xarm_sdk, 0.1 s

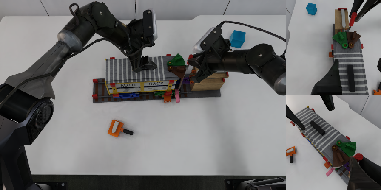R 380 -154 228, 45 53 -72, 75 -66 -1, 11. L 390 -23 247, 2 -64 -77, -100 -4 1, 73. Camera 11 5 845, 38 0 -92, -2 -100 -1
right.set_servo_cartesian([380.1, -153.9, 228.3, -178.9, -44.1, 48.1])
right.set_gripper_position(93)
left.set_servo_cartesian([390.1, -23.4, 247.4, 179.6, -39.6, -87.4])
left.set_gripper_position(630)

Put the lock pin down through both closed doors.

right.set_servo_cartesian([388.7, -155.5, 228.5, -179.9, -44.9, 47.8])
right.set_gripper_position(0)
left.set_gripper_position(631)
